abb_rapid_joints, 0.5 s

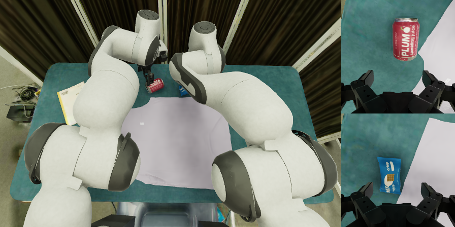R joints 12 43 2 -80 -3 124 36, 714 -86 107, 1 -2 -100, -92 -40 0, 85. L joints -19 49 14 -70 -2 111 5, 717 154 114, -10 16 -98, -85 -52 0, 85. Camera 231 -1 868, 38 2 -93, 7 -100 1
T_ROB_R: MoveAbsJ [11.7,43.4,1.9,-80.2,-2.7,124.1,36.2], vmax, fine, tool0;
T_ROB_R: g_MoveTo 85.0;
T_ROB_L: MoveAbsJ [-19.5,48.6,13.7,-70.3,-2.2,110.8,5.0], vmax, fine, tool0;
T_ROB_L: g_MoveTo 85.0;

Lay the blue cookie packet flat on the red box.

T_ROB_R: MoveAbsJ [11.2,46.1,2.7,-76.7,-2.1,122.8,35.4], vmax, fine, tool0;
T_ROB_R: g_MoveTo 84.8;
T_ROB_L: g_MoveTo 84.9;
